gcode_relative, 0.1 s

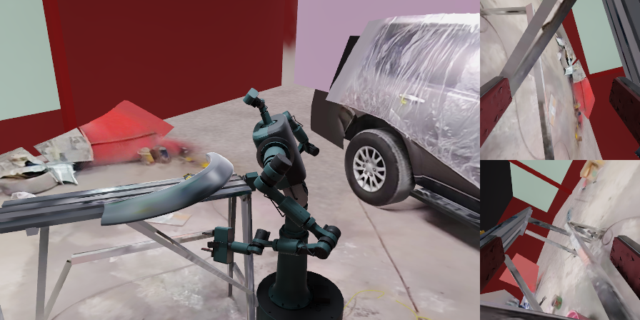R 422 -425 754, 92 40 -3, 15 -42 -90, 68. L 471 299 786, 88 -43 -18, 0 -38 92, 62. Base. Head -4 55. Camera 147 1703 1706, 11 -93 -34, -99 -11 0

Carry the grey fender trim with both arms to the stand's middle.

T1 G91 G1 X-3.1 Y0.4 Z10.6 A4.7 B-1.9 C0.3 S61.3
T2 G91 G1 X1.8 Y-5.0 Z12.1 A-4.2 B-1.7 C1.4 S55.2
